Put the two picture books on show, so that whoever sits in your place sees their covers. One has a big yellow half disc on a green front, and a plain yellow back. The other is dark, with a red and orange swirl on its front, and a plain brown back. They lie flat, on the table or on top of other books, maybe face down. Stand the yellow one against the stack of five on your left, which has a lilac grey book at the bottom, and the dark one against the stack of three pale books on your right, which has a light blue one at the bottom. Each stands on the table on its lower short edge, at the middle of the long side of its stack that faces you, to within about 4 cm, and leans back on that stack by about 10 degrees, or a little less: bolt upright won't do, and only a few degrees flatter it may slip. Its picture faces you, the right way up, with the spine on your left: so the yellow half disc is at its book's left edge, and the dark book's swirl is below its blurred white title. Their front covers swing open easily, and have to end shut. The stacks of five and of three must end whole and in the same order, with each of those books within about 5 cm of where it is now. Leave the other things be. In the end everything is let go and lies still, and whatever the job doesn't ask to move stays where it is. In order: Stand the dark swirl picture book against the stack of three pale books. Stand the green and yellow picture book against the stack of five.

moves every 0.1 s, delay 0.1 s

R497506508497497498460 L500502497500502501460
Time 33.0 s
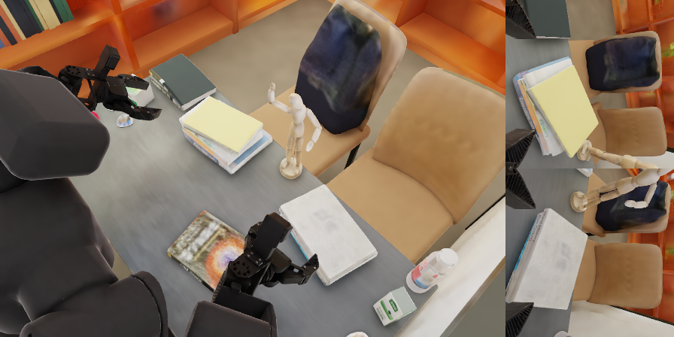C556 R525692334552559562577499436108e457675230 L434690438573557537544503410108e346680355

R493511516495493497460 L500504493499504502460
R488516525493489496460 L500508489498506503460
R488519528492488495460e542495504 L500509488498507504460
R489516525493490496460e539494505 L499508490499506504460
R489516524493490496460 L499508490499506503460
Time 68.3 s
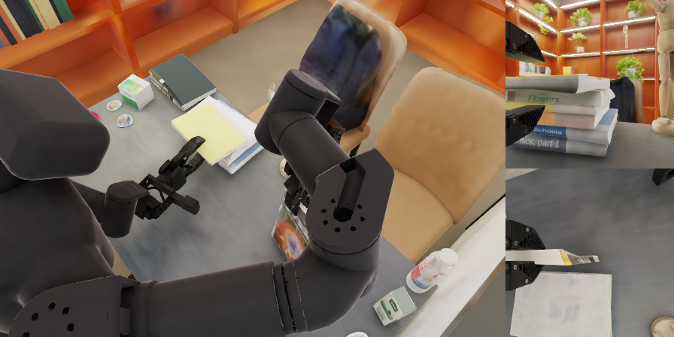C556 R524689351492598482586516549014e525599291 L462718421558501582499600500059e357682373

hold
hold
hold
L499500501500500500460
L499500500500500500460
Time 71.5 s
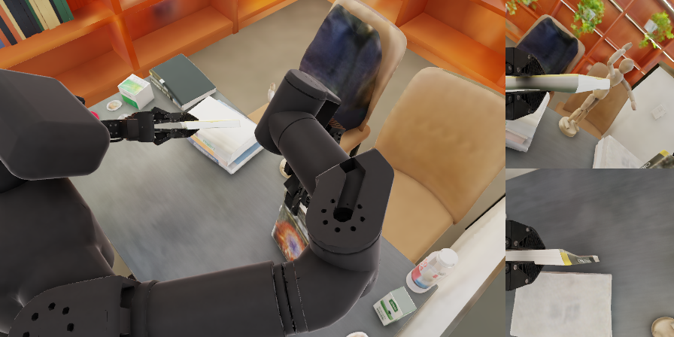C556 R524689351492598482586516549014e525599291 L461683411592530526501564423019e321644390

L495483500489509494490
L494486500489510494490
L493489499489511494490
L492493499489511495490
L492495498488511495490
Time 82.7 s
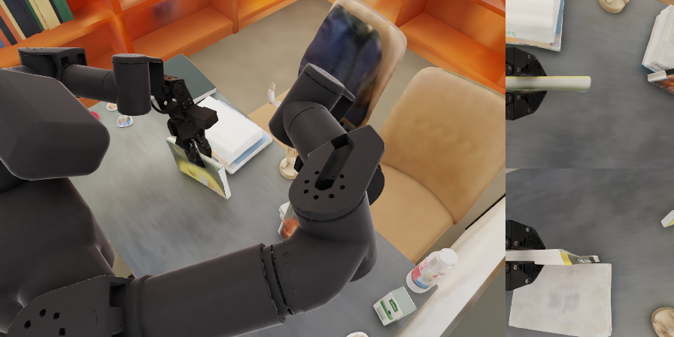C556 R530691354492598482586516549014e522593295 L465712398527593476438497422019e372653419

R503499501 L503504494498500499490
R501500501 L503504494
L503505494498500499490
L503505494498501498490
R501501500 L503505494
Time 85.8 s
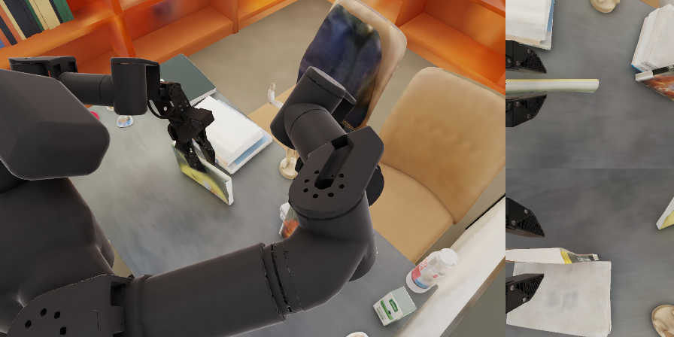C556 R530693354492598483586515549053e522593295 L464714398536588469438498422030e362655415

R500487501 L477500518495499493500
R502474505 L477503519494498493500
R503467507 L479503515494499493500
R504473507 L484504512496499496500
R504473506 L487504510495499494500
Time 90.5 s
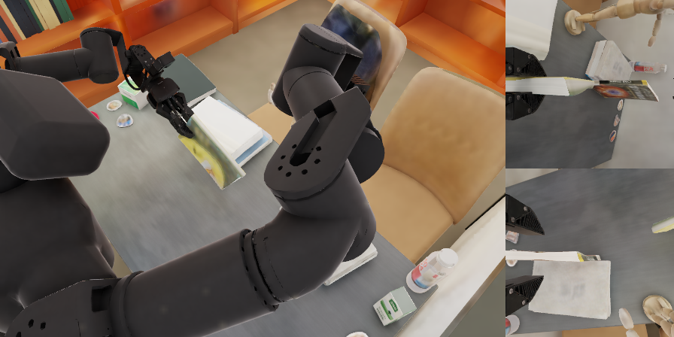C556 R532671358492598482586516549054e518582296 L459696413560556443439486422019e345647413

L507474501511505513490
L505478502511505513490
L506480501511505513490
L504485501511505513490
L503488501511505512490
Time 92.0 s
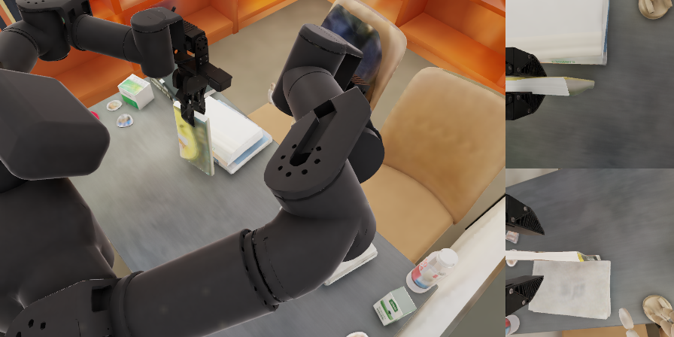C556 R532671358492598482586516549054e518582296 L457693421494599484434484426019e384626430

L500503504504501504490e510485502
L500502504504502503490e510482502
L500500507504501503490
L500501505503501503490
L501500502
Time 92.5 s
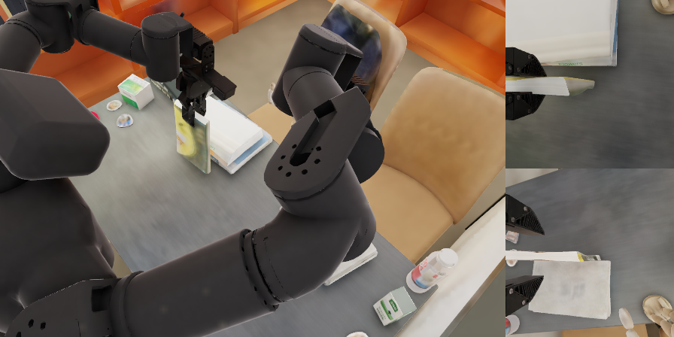C556 R532671358492598482586516549054e518582296 L457696422487599490434484427019e388622430

L501499501
L501498501
L501498501
L501498501
L501498501
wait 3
L502500502
L503501504
L504501504
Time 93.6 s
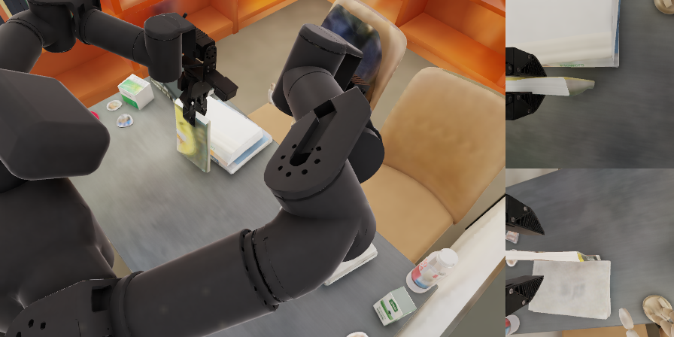C556 R532671358492598482586516549054e518582296 L457696423486599491433484427019e389621430

L504501504
L504501504e504491500
L504502504e505490500
L504500505
L502501502
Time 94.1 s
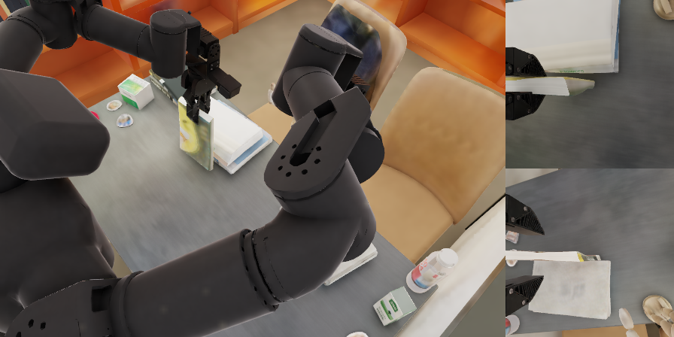C556 R532671358492598482586516549054e518582296 L460696426487599491433484427019e391619430

L502501501
L503502503
L504502504
L503502503
L501504501e503495500
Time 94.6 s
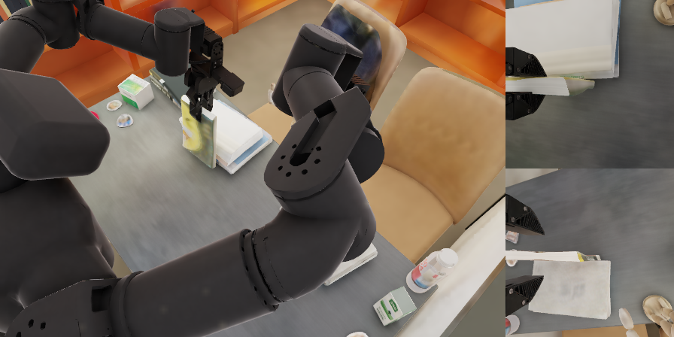C556 R532671358492598482586516549054e518582296 L461696427487599491433484427019e392619430

L500507500e502496500
L500506501
L500507500
L500505500
L499505500
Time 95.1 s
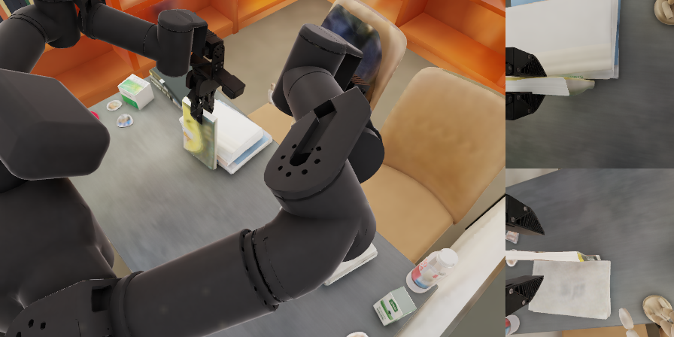C556 R532671358492598482586516549054e518582296 L462699428487599491433484427019e393618430

L499507500
L499508499
L500508499
L500508499
L500500500
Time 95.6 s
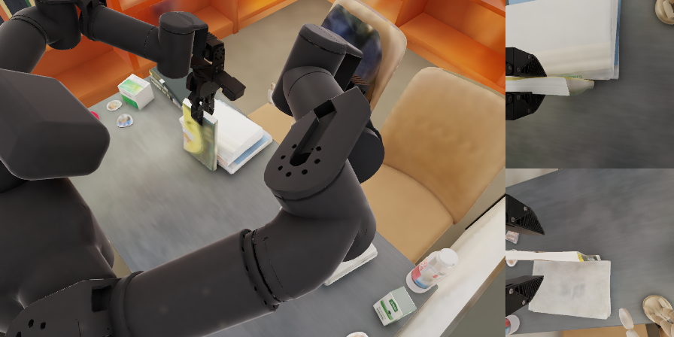C556 R532671358492598482586516549054e518582296 L462700428487599491434484427019e393619429

hold
hold
hold
hold
L500501500500500500537
L500501500500500500537
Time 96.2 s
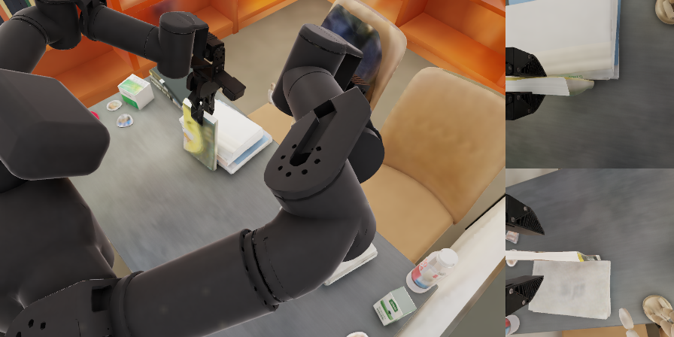C556 R532671358492598482586516549054e518582296 L462700428486599491433484427021e393619429

L500501500500500500531
L500501500500500500513
hold
hold
hold
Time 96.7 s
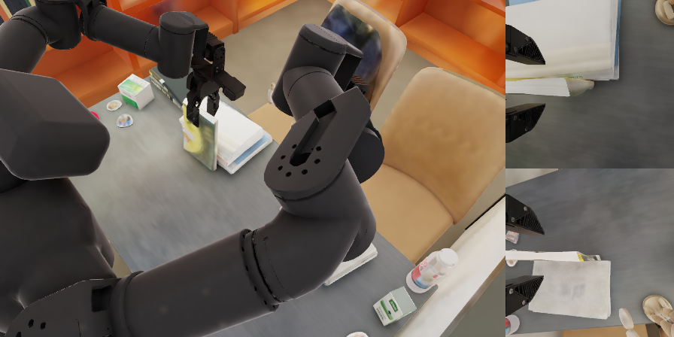C556 R532671358492598482586516549054e518582296 L462700428487599491433484427054e393618429

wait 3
L501493500
L502485501
L504471503
L505461504
L508454506
L508451506
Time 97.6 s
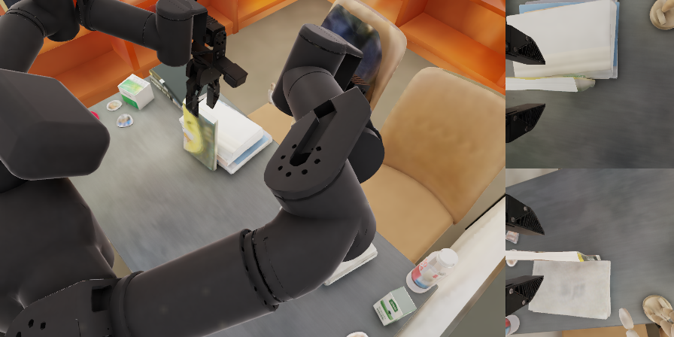C556 R532671358492598482586516549054e518582296 L463686428486598490433483427054e394612430

L506470505
L503490504e501488499
Le500494500
L500498502
hold
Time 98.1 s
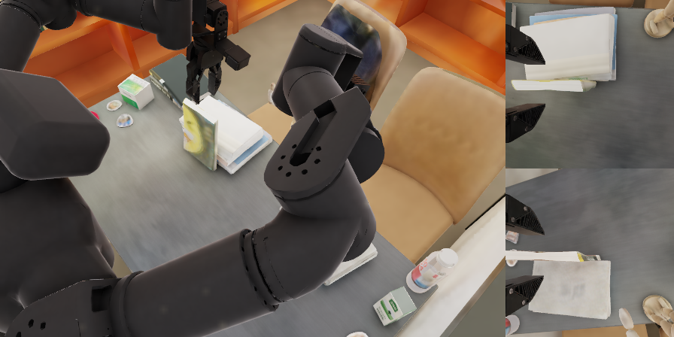C556 R532671358492598482586516549054e518582296 L465678430487599491433484427054e395606429

hold
hold
hold
hold
hold
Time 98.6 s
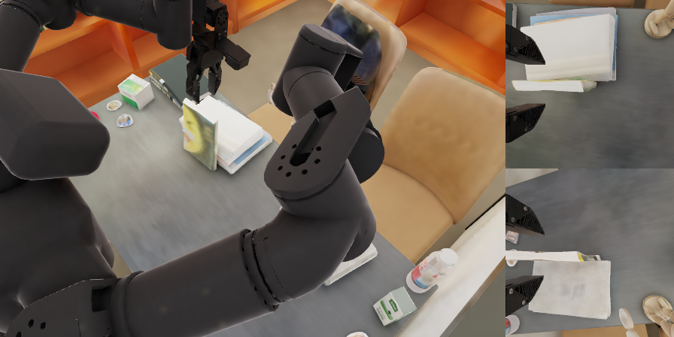C556 R532671358492598482586516549054e518582296 L465678430487599491433484427054e395606429

hold
hold
hold
hold
hold
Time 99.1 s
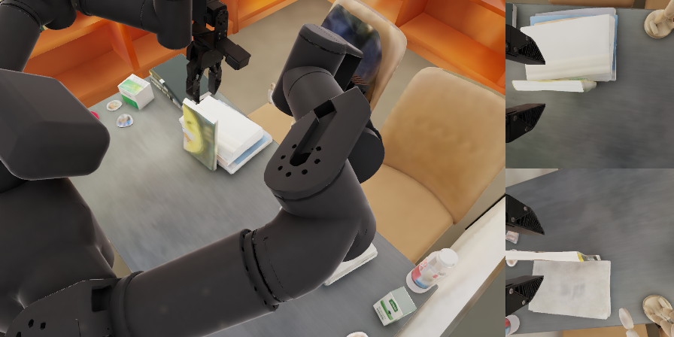C556 R532671358492598482586516549054e518582296 L465678430487599491433484427054e395606429

hold
hold
hold
hold
hold
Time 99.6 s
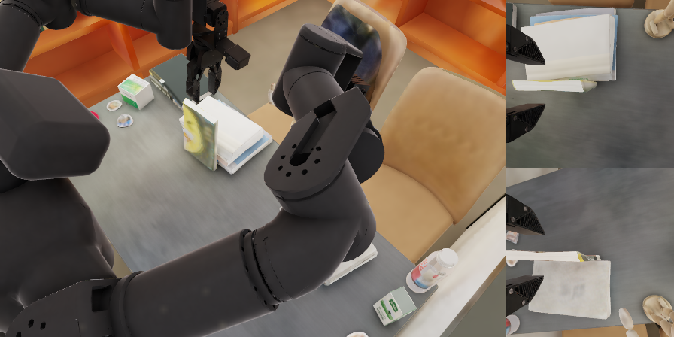C556 R532671358492598482586516549054e518582296 L465678430487599491433484427054e395606429

done
